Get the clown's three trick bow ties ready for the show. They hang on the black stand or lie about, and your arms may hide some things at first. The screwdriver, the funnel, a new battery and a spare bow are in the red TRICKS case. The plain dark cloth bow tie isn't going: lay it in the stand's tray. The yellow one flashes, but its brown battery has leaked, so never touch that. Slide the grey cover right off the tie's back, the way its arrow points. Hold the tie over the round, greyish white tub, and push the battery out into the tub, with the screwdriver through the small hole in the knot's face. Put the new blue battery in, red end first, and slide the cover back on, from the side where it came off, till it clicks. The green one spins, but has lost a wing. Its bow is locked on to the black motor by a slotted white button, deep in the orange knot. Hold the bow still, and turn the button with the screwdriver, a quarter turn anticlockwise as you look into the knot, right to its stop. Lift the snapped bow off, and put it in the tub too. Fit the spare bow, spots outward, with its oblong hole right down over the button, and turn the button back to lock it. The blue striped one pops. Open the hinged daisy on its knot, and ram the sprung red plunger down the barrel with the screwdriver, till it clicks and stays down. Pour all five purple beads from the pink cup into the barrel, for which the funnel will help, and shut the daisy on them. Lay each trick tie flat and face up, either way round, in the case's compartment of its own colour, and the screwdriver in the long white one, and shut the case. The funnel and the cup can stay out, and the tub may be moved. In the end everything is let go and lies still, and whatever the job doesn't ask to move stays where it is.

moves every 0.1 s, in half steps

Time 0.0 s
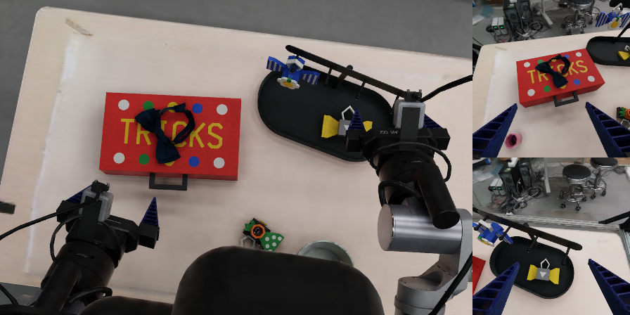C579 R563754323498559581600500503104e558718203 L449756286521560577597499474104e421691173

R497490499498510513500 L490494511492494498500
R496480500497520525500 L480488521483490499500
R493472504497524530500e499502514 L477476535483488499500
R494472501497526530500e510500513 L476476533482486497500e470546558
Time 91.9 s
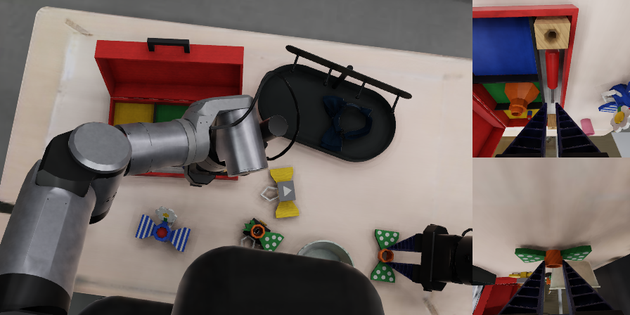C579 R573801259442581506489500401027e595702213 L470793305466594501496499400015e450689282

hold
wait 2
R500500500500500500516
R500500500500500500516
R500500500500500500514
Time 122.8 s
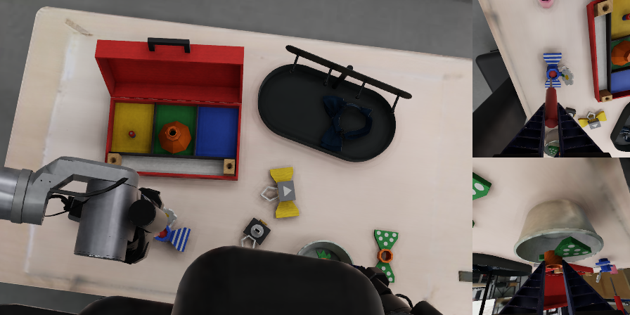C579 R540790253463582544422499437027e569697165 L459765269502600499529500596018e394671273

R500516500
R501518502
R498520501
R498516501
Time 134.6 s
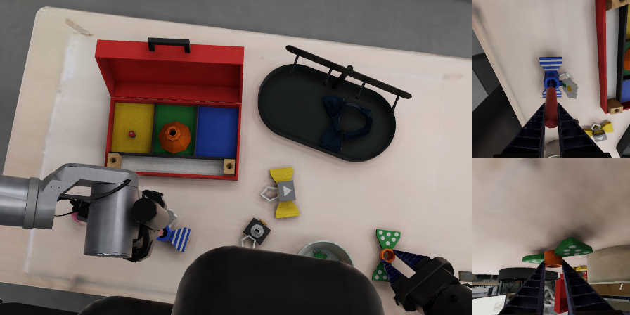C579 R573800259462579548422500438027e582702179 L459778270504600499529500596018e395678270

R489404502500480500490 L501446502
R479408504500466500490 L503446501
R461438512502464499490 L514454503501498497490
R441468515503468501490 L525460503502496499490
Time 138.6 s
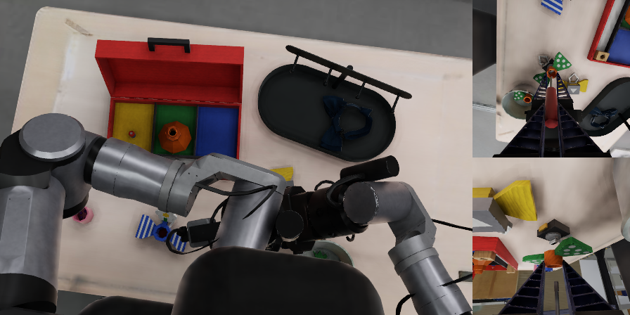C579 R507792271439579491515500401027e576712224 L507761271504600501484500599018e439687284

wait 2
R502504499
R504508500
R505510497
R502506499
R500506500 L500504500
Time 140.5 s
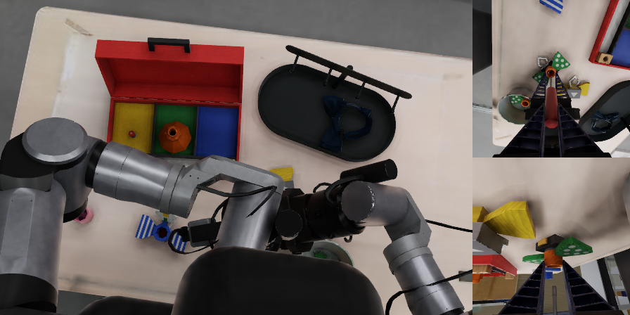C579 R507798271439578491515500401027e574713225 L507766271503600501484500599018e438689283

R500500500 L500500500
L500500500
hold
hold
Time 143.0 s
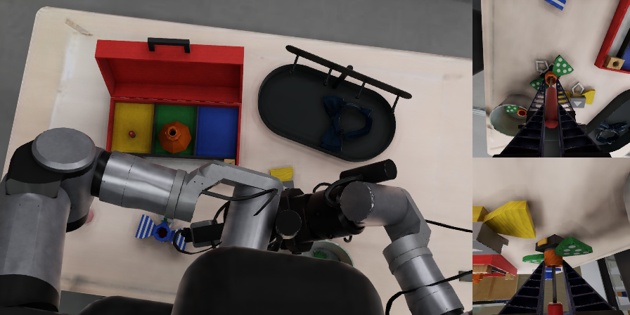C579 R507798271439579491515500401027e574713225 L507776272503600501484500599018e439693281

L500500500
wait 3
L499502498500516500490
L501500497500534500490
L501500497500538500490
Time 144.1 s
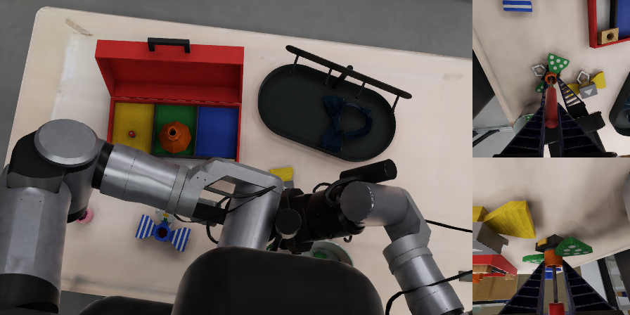C579 R507798271439579491515500401027e574713225 L508776271503600501528498596018e440689283

L498500497501538502490
L498500497500538500490
L498500497500538500490
L498500497500538500490
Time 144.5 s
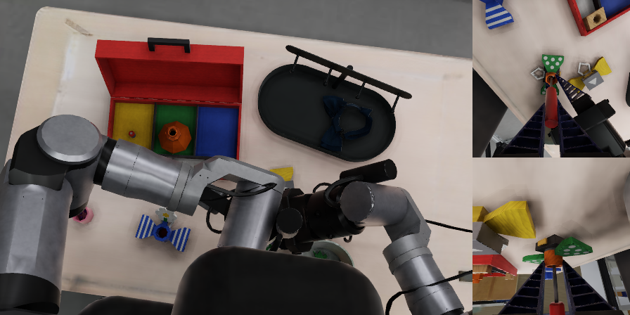C579 R507798271439579491515500401027e574713225 L507776271503600501555498584018e441687284

L497500495500538500490
L497500495500538500490
L497500495501538502490e504500500
L497500495501538502490e504500500
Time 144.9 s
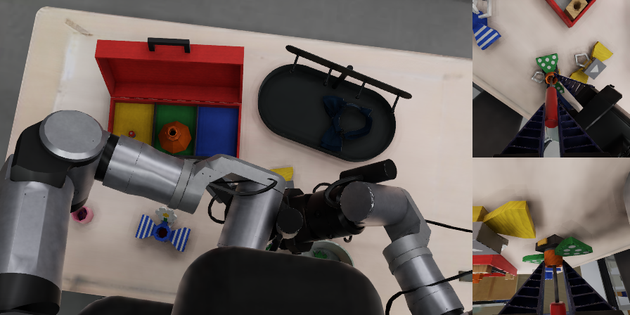C579 R507798271439579491515500401027e574713225 L507776270503600501574497567018e442686285

L497500495499538503490
L497500495498538501490
L495500496500538500490
L495500496500538500490
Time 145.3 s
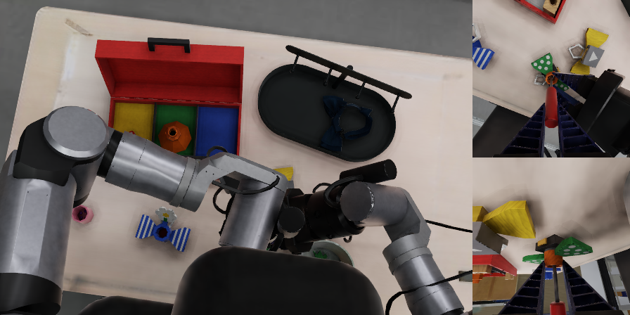C579 R507798271439579491515500401027e574713225 L507776270503600501592497540018e444684287

L497500495501538502490
L497500495501538502490
L495500496499540503490e503500501
L495500496498534501490e501504497
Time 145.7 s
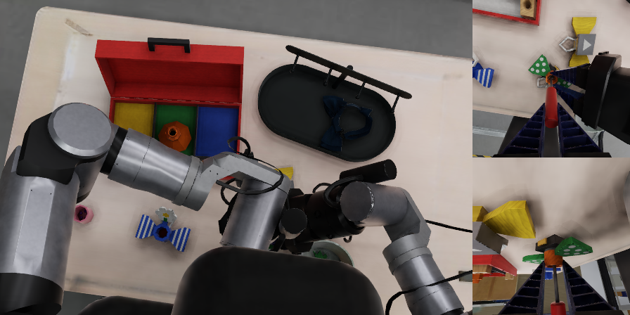C579 R507798271439579491515500401027e574713225 L507776270503600501599497512018e445682287

L495500496498524501490
L495500496500524500490
L495500496501524502490
L495500496499526503490
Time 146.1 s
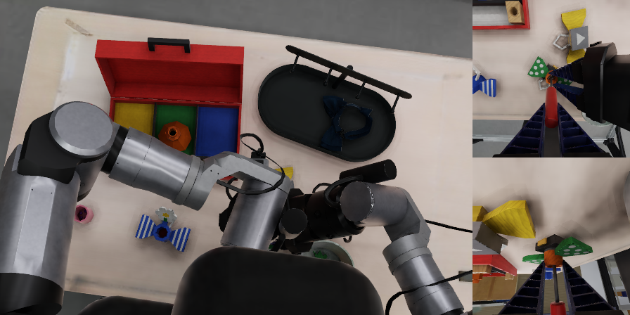C579 R507798271439579491515500401027e573713225 L506776270503600501600497493018e446681288

L495500496499526503490
L500500500500500500490
L500500500500500500490
L499500498500506500490
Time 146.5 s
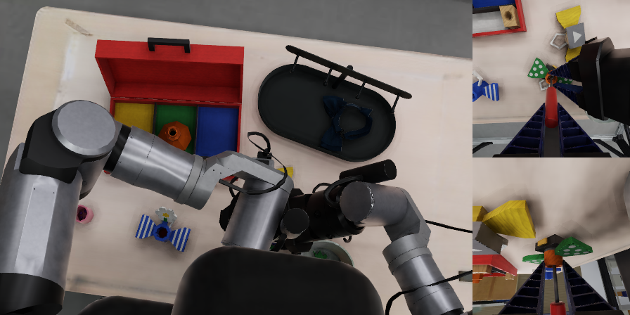C579 R507798271439579491515500401027e573713225 L506776270503600501599497487018e446681288

hold
hold
hold
L499500498498486501490
L502500499498470501490
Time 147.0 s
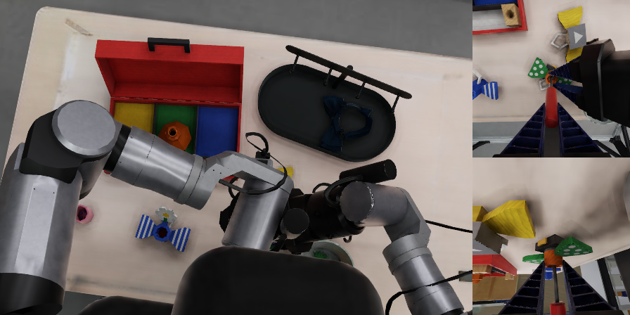C579 R507798271439579491515500401027e573713225 L506776270503600501600497494018e446680288

L502478499500474500490
L500458500500486500490
L490448506
L481446514499502498490
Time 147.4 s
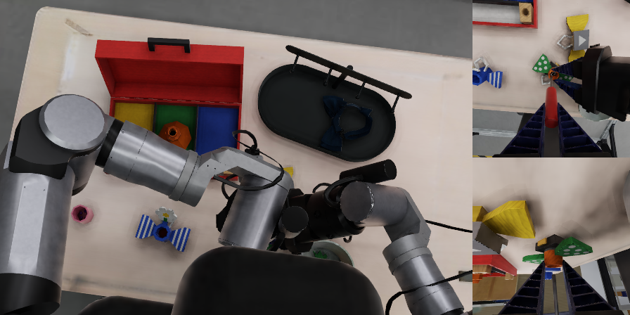C579 R507798271439579491515500401027e574713225 L504769271502600501600498503018e443678289

L459470525499508498490e448484506
L444492532500510500490e437494501
L436502530498508501490
L441500529497508499490
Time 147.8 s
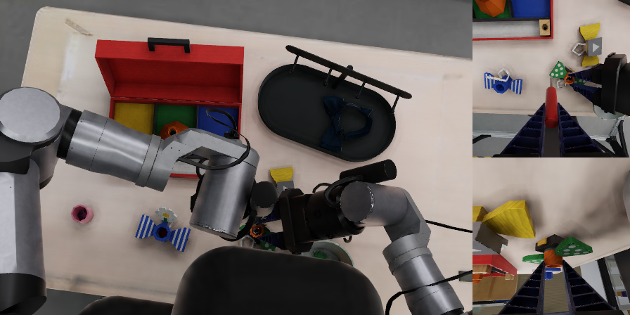C579 R507798271439579491515500401027e574713225 L493767277502600500600498495018e431675290

L439502530498508501490
L439504530498508501490
R498500501501500502516 L440504528498508501490
R498500501501500502516 L436504530498508501490
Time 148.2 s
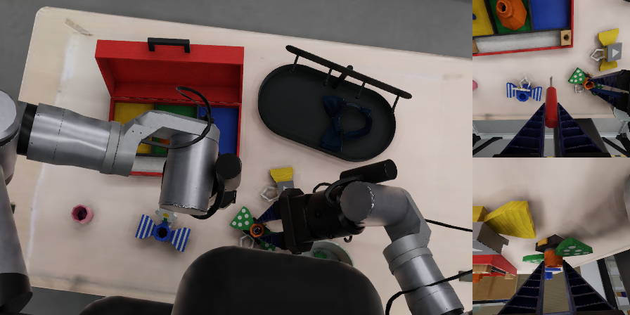C579 R508798271439579491515501401034e574713225 L480767284501600499599498488018e420671289

R498500501498500501514 L438504529498510501490e445492482
R497498499 L436504530498508501490e445494480
R495496499 L437502531498508501490
R493496500 L439502535500506500490
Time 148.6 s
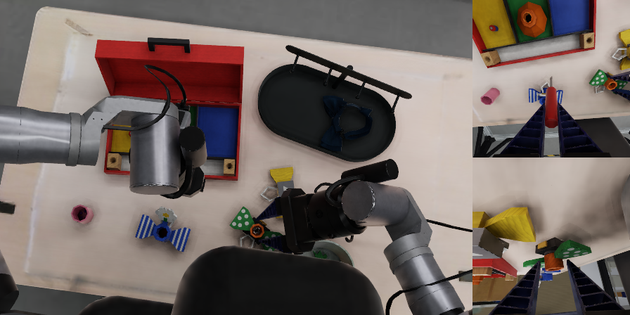C579 R508799271439579491515500401041e574713225 L467768289500600498598499480018e410668285

R498490501 L439502535500506500490
R503484501 L435504532498508501490
R505480501 L437504531498508501490
R513470502 L435504532498508501490
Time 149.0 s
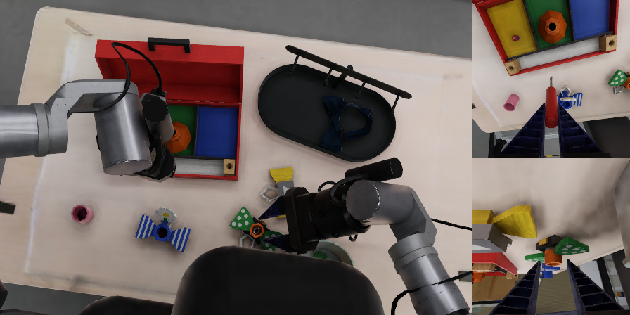C579 R510796272439579491516500401041e576712225 L454769296500600497596499473018e403665282

R518462503 L435504532498508501490
R519462505 L439504530499506503490e472498482
R508474502 L462504519e482504485
R500488500 L473502517500502500490
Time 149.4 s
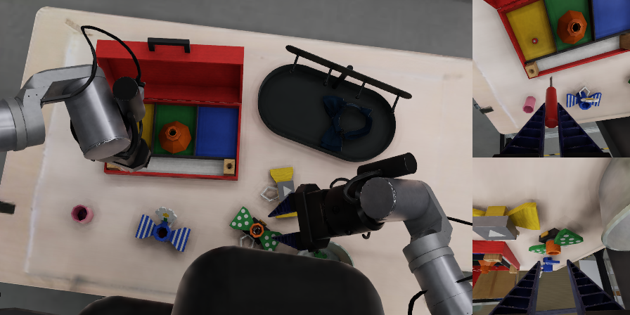C579 R514791272439579491515501401041e579711224 L444770300499600496595500468018e398664279

R495496499 L472500519
R495496499 L469500519500502500490
R495496499 L478500514
R495496499 L482500513
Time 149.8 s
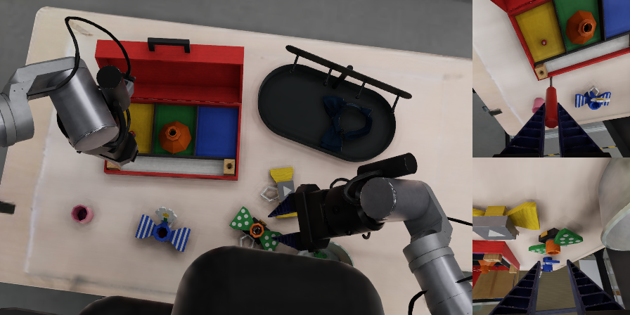C579 R514791272439579491515500401041e580711224 L439770303498600495594500466018e397663278

R495496499 L486500511502502499490
R495496499 L489498509
R495496499 L490498506
R497498499 L491500508
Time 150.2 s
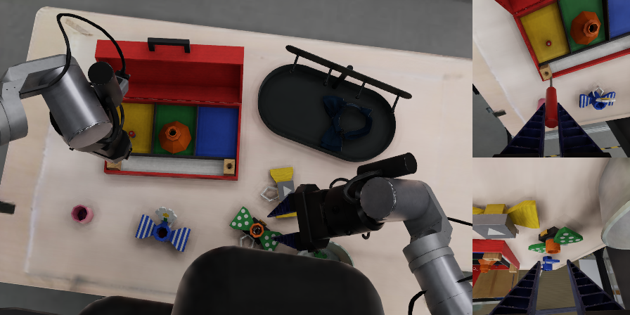C579 R514790272439579491516500401041e580711224 L436770304498600496593500464018e396662278

L491500508500500500490
L491498508
L494498506
L498498504
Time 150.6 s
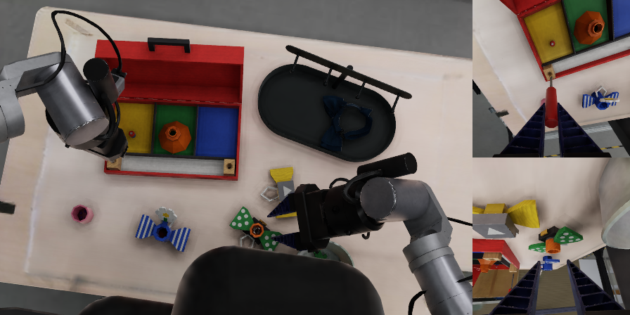C579 R514790272439578491515500401041e580711224 L435770305498600496593500464018e396662277

hold
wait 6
L499502505
L498504508
L498506508497500499490
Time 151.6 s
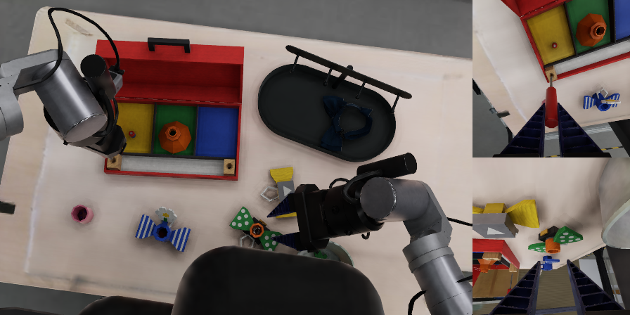C579 R514790272439578491515500401041e579711224 L434771307498600496593500464018e396663277

L501506506
L500508504
L502510499
L502512499
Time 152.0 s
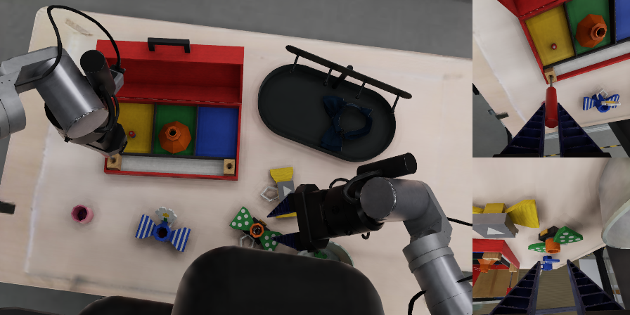C579 R514790272439578491515500401041e579711224 L434772307499600495594499465018e397664278

L500510500
L499510498
L499512498
L502514499
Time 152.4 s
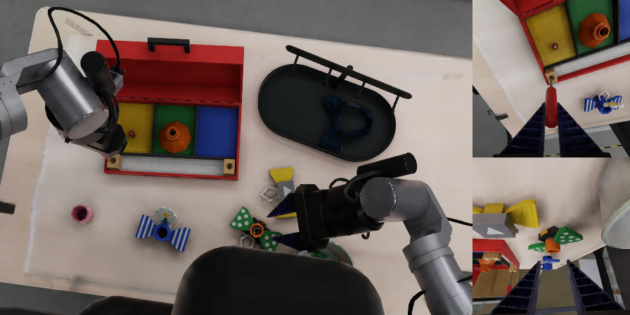C579 R514790272439578491515500401041e579711224 L434774307499600495594499465018e397665278

L503510501
L503508501
L503510501
L503512501
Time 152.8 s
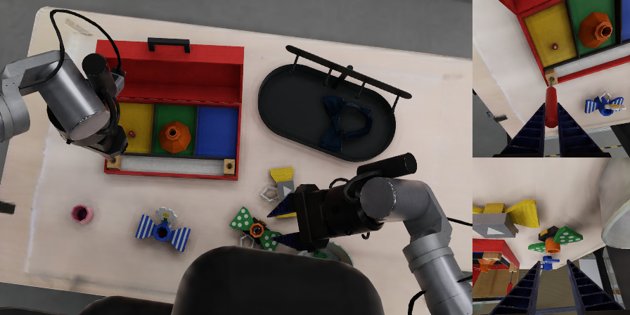C579 R514790272439578491515500401041e579711224 L434776307499600495594499465018e398666278

L503510501
L503510501
L503512501
L503512501
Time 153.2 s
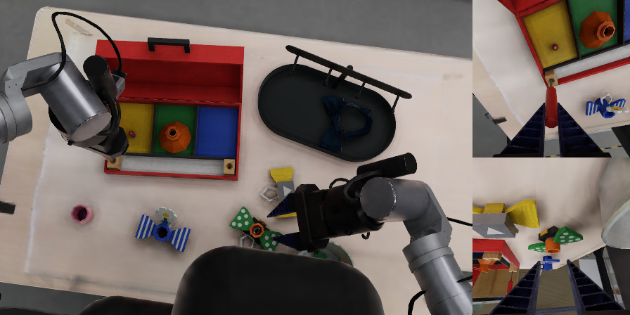C579 R514790272439578491515500401041e579711224 L434777307499600495594499465018e398667278

L503510501
L504510502
L504512502
L503512501
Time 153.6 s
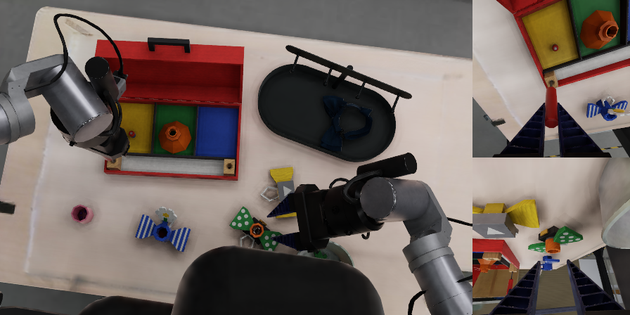C579 R514790272439578491515500401041e579711224 L434779307499600494594499465018e399668278

L503508501
L503504501
L503502501
hold
hold
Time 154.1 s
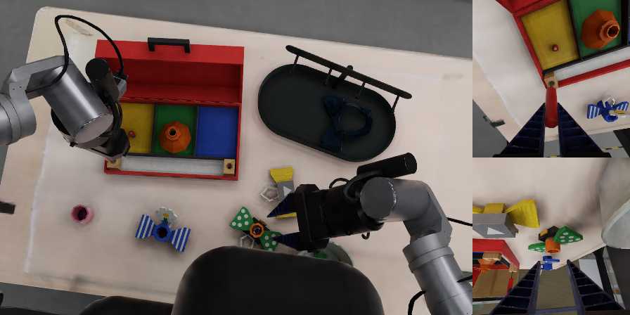C579 R514790272439578491515500401041e579711224 L434780307499600495594499465018e399669278

hold
hold
hold
L501500502500502500519
L501500502500502500519
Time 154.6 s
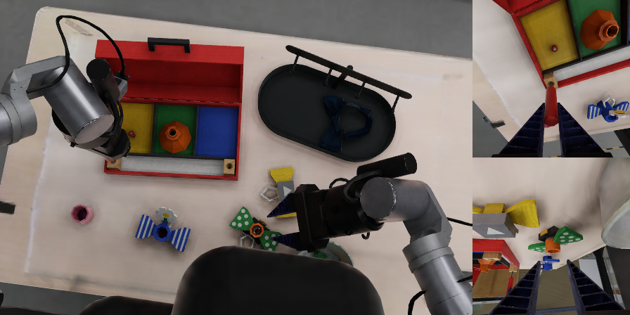C579 R514790272439578491515500401041e579711224 L434780307499600495593499464027e399669278

L500500500500500500516
hold
hold
hold
